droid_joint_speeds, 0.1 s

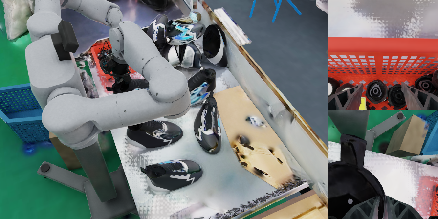R joints 11 -75 -5 -114 18 -6 73, 192 93 266, -21 17 -96, -19 96 21, 6. L joints 9 -10 32 -79 -30 -21 -55, 298 385 54, 1 -50 -87, -100 -2 0, 41. Camera 67 -703 1146, 23 54 -81, 92 -38 0

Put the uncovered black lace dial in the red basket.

[0.00, 0.00, 0.00, 0.00, 0.00, 0.00, 0.00, 1.00, -0.28, 0.52, -0.21, -0.35, -0.24, 0.30, -0.33, 0.48]
